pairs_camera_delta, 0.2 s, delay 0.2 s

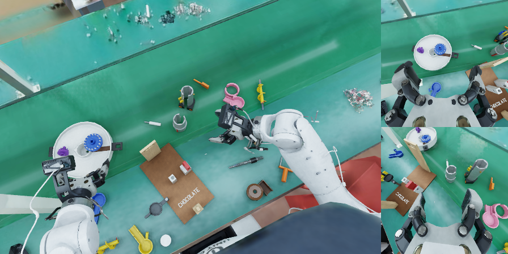R 78 0 792, -85 -3 53, 26 -90 36, 93. L -320 119 697, -24 -55 80, 96 -25 11, 120. Camera 910, 0 -33 -95

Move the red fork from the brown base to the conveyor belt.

R: position x=-14 y=+27 z=+4 rotation rx=+0.4 ry=-8.5 rz=-15.5 grip=-16
